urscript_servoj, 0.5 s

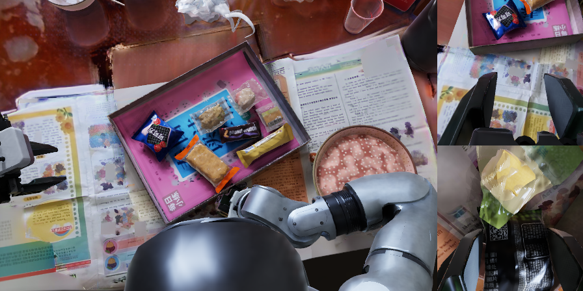R joints -60 -40 86 -41 -38 42 72, 139 -23 20, 2 21 -98, 54 82 18, 52. L joints -3 77 25 -3 -26 20 -90, 219 246 154, 18 -65 -74, -96 -28 2, 41. Camera 111 7 713, 21 -1 -98, -6 -100 0
servoj([-1.0435, -0.7034, 1.4960, -0.7130, -0.6715, 0.7385, 1.2552]) # right
rq_move(94) # right
servoj([-0.0487, 1.3521, 0.4324, -0.0559, -0.4614, 0.3561, -1.5698]) # left
rq_move(127) # left

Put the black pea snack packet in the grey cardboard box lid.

servoj([-1.0509, -0.6970, 1.5000, -0.7255, -0.6729, 0.7386, 1.2592]) # right
rq_move(110) # right
rq_move(128) # left
